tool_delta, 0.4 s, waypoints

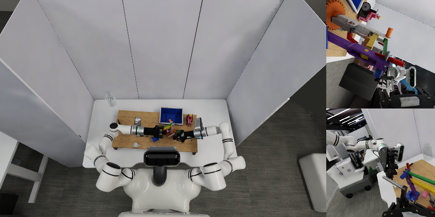R 101 1210 451, -90 43 -3, 14 35 92, 10. L 33 1159 467, 100 5 -4, 6 -89 46, 13. Camera 1510, 2 87 48, 100 -2 0

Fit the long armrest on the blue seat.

R500500500500500500490 L496510494493510468509
